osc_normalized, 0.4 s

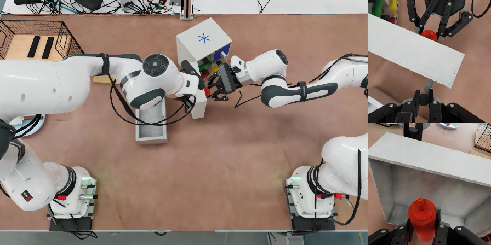R 387 -75 134, -8 76 -65, 92 30 24, 34. L 319 21 207, 16 -25 -96, -82 -57 1, 17. Camera -90 27 1044, 34 0 -94, 0 -100 0

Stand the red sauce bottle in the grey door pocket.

[-0.020, 0.082, -0.014, 0.012, -0.032, 0.028, 1.00, 0.000, 0.000, 0.000, 0.000, 0.000, 0.000, 1.00]
